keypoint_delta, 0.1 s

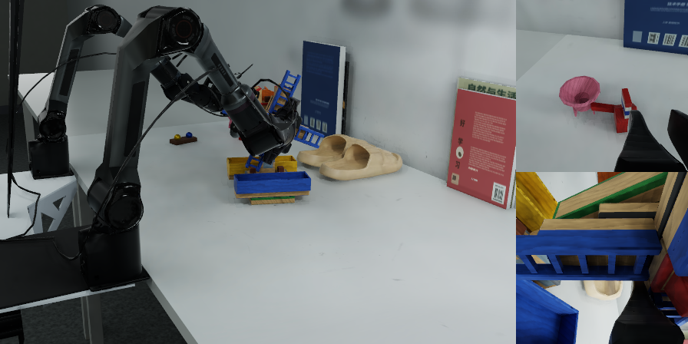R 69 291 1214, 29 15 95, 38 -93 3, 31. L -67 342 1672, 60 39 69, 72 9 -68, 27. Camera 451, 0 30 95, 100 -1 0

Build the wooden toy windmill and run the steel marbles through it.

R500500500512471501488529499 L509507515486514504489519494
